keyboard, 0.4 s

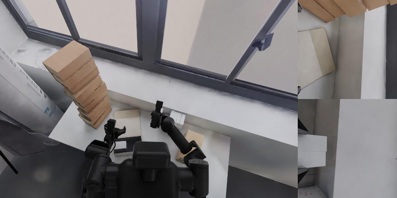R 108 1165 583, 18 74 65, 97 -1 -26, 52. L -198 1104 454, 13 58 81, 98 4 -18, 107. Camera 1325, 2 85 52, 100 -3 0

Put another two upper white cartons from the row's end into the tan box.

R> a38 r5 s49 q22 x11
